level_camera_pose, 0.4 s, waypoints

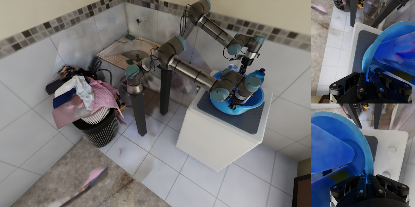R 692 824 910, -9 97 -21, 39 22 89, 7. L 528 819 611, 11 96 26, 39 -28 87, 9. Camera 1001, 0 79 61, 100 0 0
R673706478491597479539522589007 L632705403511596526539472587009

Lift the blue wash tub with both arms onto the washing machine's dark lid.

R674706478492597479539523589000 L633707402512596525540472588000
